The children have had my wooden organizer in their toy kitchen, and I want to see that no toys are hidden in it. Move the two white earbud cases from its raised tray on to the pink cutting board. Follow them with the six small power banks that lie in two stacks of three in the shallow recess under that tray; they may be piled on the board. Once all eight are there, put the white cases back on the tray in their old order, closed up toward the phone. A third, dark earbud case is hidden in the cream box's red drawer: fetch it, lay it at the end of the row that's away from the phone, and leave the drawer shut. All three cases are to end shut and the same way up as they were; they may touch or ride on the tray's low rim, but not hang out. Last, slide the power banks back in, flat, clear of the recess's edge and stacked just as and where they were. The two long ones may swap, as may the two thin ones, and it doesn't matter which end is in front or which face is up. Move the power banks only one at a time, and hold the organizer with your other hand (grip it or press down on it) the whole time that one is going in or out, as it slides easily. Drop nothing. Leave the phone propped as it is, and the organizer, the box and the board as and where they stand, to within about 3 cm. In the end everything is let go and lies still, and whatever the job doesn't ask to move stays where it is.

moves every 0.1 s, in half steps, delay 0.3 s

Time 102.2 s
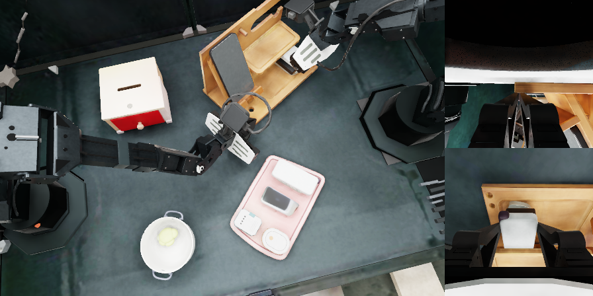C572 R545657356474593526428499431046 L516664321566539565429502571000

R503510424 L476554496495500513500
R498512425 L476552496493498511500
R503506422501494496490 L476552498493498511500
R510502422501494496490 L476550498495498511500
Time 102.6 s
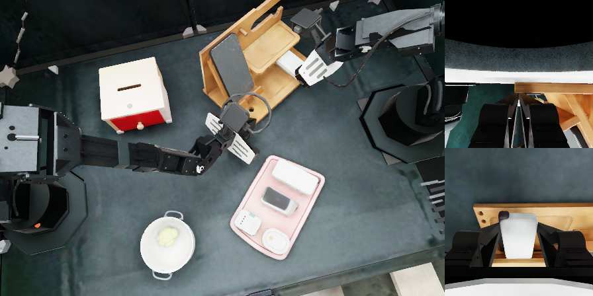C572 R547657345474593525427498431046 L516664321566539565429502570000

R512502427501494494490 L476552498495498513500
R512500427501492496490 L476550498495500513500
R511494424502492499490 L473552499493498513500
R507492425502490500490 L476552498493498513500
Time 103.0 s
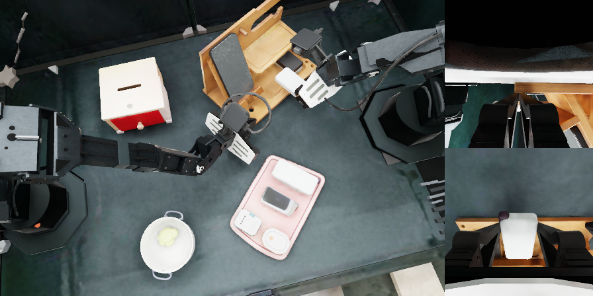C572 R546656332473593524429498430046 L516664321566539565429502570000

R507492423502490499490 L476554496493498513500
R507492423503490497490 L476552496493500513500
R508494428503490497490 L476552498493498513500
R502496428503490497490 L476552496493498513500
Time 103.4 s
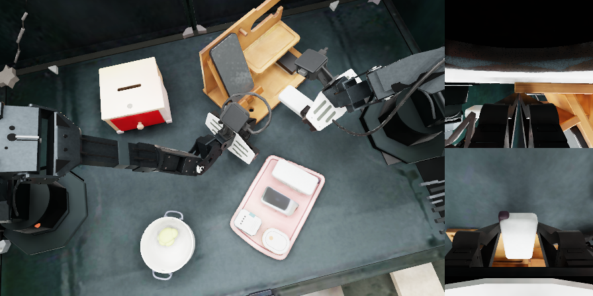C572 R547654318472593523432497427046 L516664321566539565429502570000

R496498425503492497490 L476552496495498513500
R495500429505492497490 L476552498495498511500
R492502426505490497490 L476552498493498511500
R484504424505490497490 L476552498493498511500
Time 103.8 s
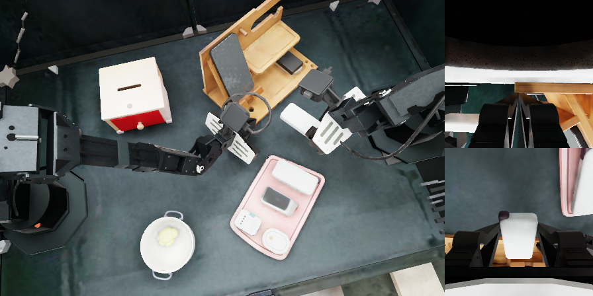C572 R547652305471593521435497424046 L516664321566539565429502571000

R483506430505490497490 L476552498495498513500
R479506431504490499490 L476552498495498513500
R475508430502492499490 L476550498493498511500
R474508431502492499490 L475550500493498511500
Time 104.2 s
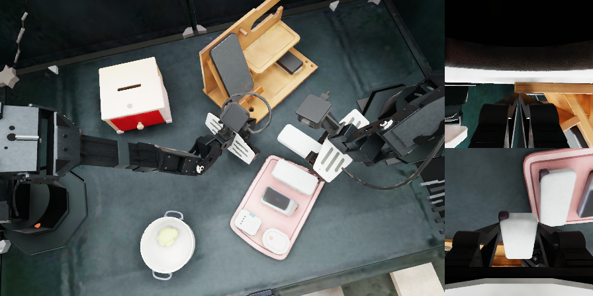C572 R545651292470594519439497420046 L516664321565539565429502570000

R475508430502492499490 L476552498495498511500
R475508430504492499490 L476552496495500513500
R475508430504492499490 L476550498495498511500
R486508457 L476552498493498511500
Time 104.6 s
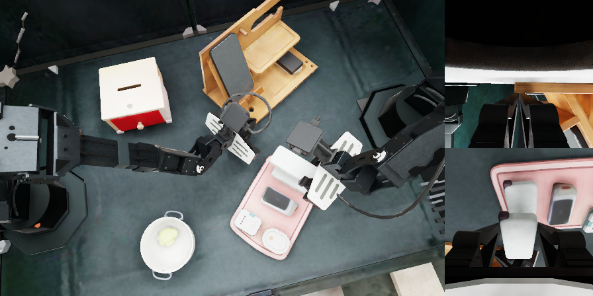C572 R540651280469594518444497417046 L516664321565539565429502570000

R489518468 L476550498493498511500
R490528473502498499490 L476552498495498513500
R490530473 L476552498495498513500
R494526476 L476552496493498511500
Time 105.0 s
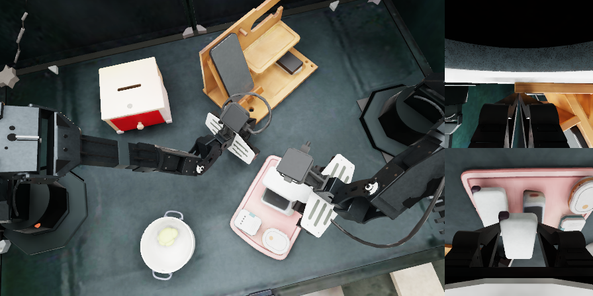C572 R536652269469593517447498415046 L516664321565539565429502570000

R495522480 L476552498493498511500
R497520487 L476552498493498513500
R500520492 L476552498493498513500
R501520494 L474552497493498513500
